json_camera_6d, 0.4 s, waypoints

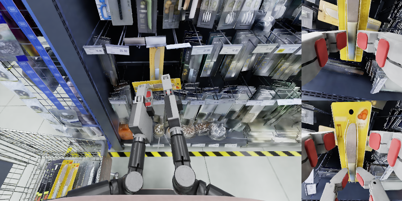R 80 -81 697, -4 -71 71, 22 68 70, 59. L -18 -64 714, 8 -76 64, 26 64 72, 17. Base. Camera 1452, -2 -64 -77
{"right": {"position": [0.080, -0.081, 0.697], "rotation": [0.975, -0.179, -0.130, 0.218, 0.683, 0.697], "gripper": 0.059}, "left": {"position": [-0.018, -0.064, 0.714], "rotation": [0.961, -0.110, -0.255, 0.265, 0.638, 0.723], "gripper": 0.017}, "base": [0.000, 0.000, 0.000]}

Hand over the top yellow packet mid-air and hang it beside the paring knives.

{"right": {"position": [0.080, -0.081, 0.699], "rotation": [0.975, -0.180, -0.130, 0.219, 0.683, 0.697], "gripper": 0.061}, "left": {"position": [-0.018, -0.062, 0.715], "rotation": [0.961, -0.111, -0.254, 0.264, 0.641, 0.720], "gripper": 0.017}, "base": [0.000, 0.000, 0.000]}
